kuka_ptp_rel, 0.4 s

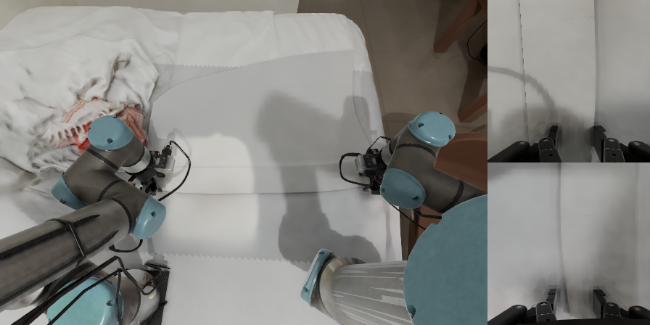R joints 62 -90 142 -142 -90 55, 365 -351 18, 0 0 -100, 99 13 0, 44. L joints 64 -96 147 -141 -90 -115, 328 296 17, 0 0 -100, -100 2 0, 43. Camera 81 1 757, 41 4 -91, 6 -100 -2

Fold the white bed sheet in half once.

R: PTP_REL {A1 0.04, A2 -0.13, A3 -0.03, A4 0.13, A5 -0.05, A6 0.04}
R: GRIP(41.4)
L: PTP_REL {A1 0.03, A2 -0.26, A3 -0.20, A4 0.42, A5 0.03, A6 -0.01}
L: GRIP(41.8)
